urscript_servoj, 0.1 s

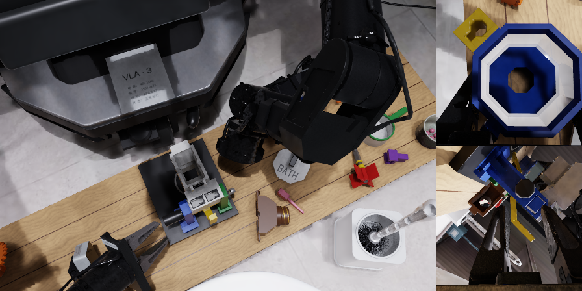R joints 17 143 -115 42 52 113, 298 -58 219, -44 82 -37, -72 -7 70, 28. L joints -31 138 -55 1 57 -139, 161 277 184, -2 70 -71, 100 3 0, 64. Camera 427 4 912, -33 12 -94, 34 94 0
servoj([0.2946, 2.5027, -1.9993, 0.7286, 0.9090, 1.9784]) # right
rq_move(183) # right
servoj([-0.5485, 2.4144, -0.9543, 0.0219, 0.9901, -2.4313]) # left
rq_move(94) # left

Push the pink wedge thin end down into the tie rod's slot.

rq_move(181) # right
servoj([-0.5473, 2.4144, -0.9540, 0.0209, 0.9900, -2.4284]) # left
rq_move(31) # left
